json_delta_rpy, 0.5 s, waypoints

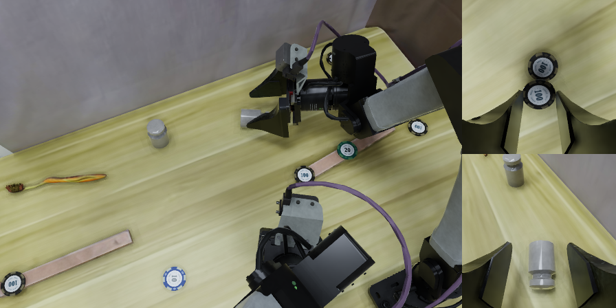R 407 -125 65, 47 86 -18, 88 -48 -1, 66. L 113 -34 44, 42 -24 -87, -52 -85 -2, 39. Camera 56 80 702, 40 -18 -90, -41 -91 0

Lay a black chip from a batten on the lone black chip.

{"right": {"position": {"x": 0.4, "y": -7.4, "z": -27.6}, "rotation": {"roll": 0.3, "pitch": 0.6, "yaw": 1.5}, "grip": 0.74}, "left": {"position": {"x": 20.1, "y": -17.7, "z": -5.8}, "rotation": {"roll": -0.1, "pitch": 0.0, "yaw": -0.1}, "grip": 0.29}}
